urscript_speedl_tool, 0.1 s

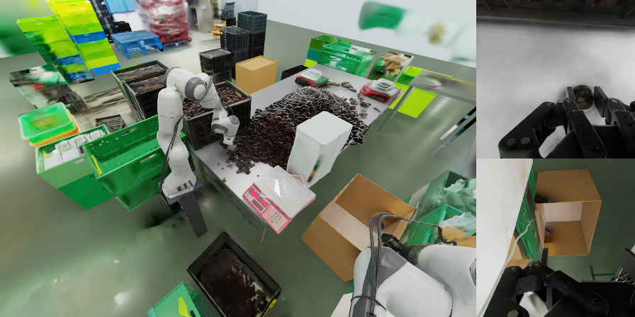R 491 595 138, 37 88 31, -60 -2 80, 87. L -106 977 1030, -23 93 29, 79 0 62, 30. Camera 994, 0 74 67, 100 0 0

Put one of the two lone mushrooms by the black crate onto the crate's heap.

speedl(in_tool([0.000, 0.000, 0.000, 0.00, 0.00, 0.00]), a=5) # right
rq_move(1) # right
speedl(in_tool([0.000, -0.002, -0.012, 0.00, 0.00, 0.00]), a=5) # left
rq_move(166) # left
